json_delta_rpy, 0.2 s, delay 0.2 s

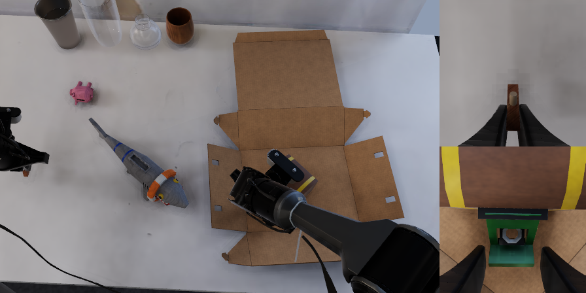R 265 -98 41, 21 -24 -95, -70 -72 2, 44. L 320 435 55, 15 -2 -99, -2 -100 2, 8. Camera -3 3 857, 44 1 -90, 5 -100 2

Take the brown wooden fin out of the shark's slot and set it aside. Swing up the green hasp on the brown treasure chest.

{"right": {"position": {"x": -0.2, "y": -0.3, "z": -0.4}, "rotation": {"roll": 0.1, "pitch": 0.3, "yaw": 0.1}}, "left": {"position": {"x": 0.8, "y": -0.1, "z": -7.6}, "rotation": {"roll": -0.1, "pitch": -0.1, "yaw": 0.3}, "grip": 0.02}}
